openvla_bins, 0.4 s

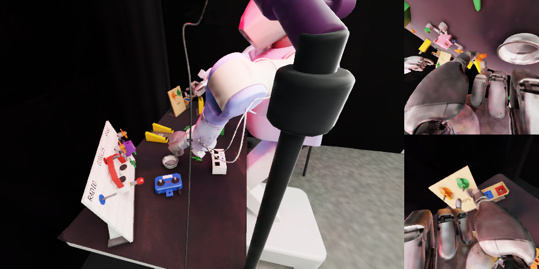R -109 -306 1241, -93 -9 37, 30 -76 57, 26, tips -51 -71 199, -47 -104 198, -28 -75 101, -8 -76 93, 11 -84 84. L -115 61 873, -9 44 89, -98 10 -15, 15, tips -44 84 192, -44 107 192, -28 79 96, -7 80 91, 13 87 82. Camera 597, 0 -83 -55

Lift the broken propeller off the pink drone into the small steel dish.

130 127 126 128 128 128 77 128 128 128 128 128 128 128 128 128 128 128 128 128 128 128 118 136 117 128 118 121 17 128 128 128 128 128 128 128 128 128 128 128 128 128 128 128
